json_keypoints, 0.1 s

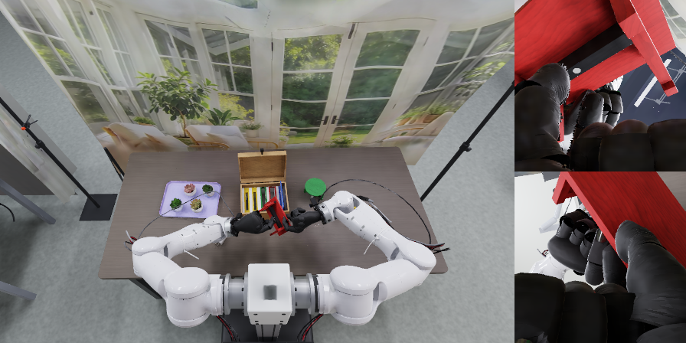R 349 -77 249, 22 61 -77, 51 -74 -44, 3, tips 20 -135 188, 18 -152 184, -2 -123 118, 10 -123 107, 24 -120 99. L 352 -19 234, 24 -87 -42, -8 -45 89, 23, tips -20 123 196, -19 155 193, -28 122 116, -12 121 111, 6 120 103. Camera -180 16 1365, 57 1 -82, -1 -100 -2
{"right": {"points": [322.8, -149.7, 340.7, 343.0, -68.6, 253.8, 354.5, -85.3, 243.8], "thumb": [20.2, -134.6, 187.9], "index": [17.7, -152.0, 184.1], "middle": [-2.5, -122.7, 118.3], "ring": [10.0, -123.2, 107.3], "little": [23.6, -120.4, 99.1]}, "left": {"points": [323.5, 86.2, 285.2, 350.3, -28.4, 253.3, 353.5, -9.1, 215.4], "thumb": [-19.6, 123.5, 195.9], "index": [-19.1, 155.4, 193.4], "middle": [-27.5, 122.3, 116.4], "ring": [-11.9, 120.5, 111.2], "little": [6.1, 119.6, 103.5]}}

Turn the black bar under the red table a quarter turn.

{"right": {"points": [322.7, -149.7, 340.6, 343.6, -69.6, 253.2, 353.8, -84.4, 244.4], "thumb": [19.9, -135.0, 187.8]}, "left": {"points": [336.4, 68.1, 277.2, 363.7, -46.6, 245.6, 367.5, -25.9, 205.7], "thumb": [-19.5, 123.5, 195.9], "index": [-19.0, 155.2, 193.3]}}
